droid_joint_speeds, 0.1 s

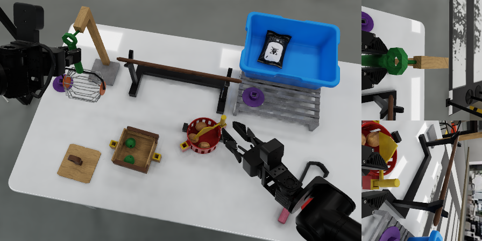R joints -30 -47 78 -90 -48 -13 -9, 478 -63 93, 71 62 -33, 66 -75 0, 36. L joints -15 52 0 -105 75 63 26, 562 397 245, 73 -1 -69, -2 -100 0, 20. Camera 142 22 896, 39 7 -92, 18 -98 0

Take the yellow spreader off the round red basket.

[-0.05, 0.35, -0.03, 0.37, 0.06, -0.01, -0.05, 0.64, -0.09, -0.10, -0.21, 0.17, -0.29, -0.23, -0.16, 0.93]
